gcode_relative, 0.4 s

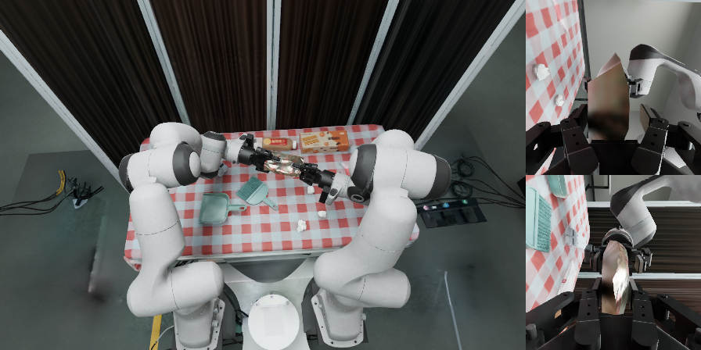R 472 -131 169, 44 90 0, 0 0 100, 29. L 490 -62 174, -38 -92 -1, 3 -3 100, 60. Camera -177 15 1236, 51 -1 -86, -4 -100 -1

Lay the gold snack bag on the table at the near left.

T1 G91 G1 X0.0 Y0.0 Z0.0 A0.0 B0.0 C0.0 S28.9
T2 G91 G1 X0.3 Y-0.2 Z0.3 A0.1 B0.0 C0.2 S60.0
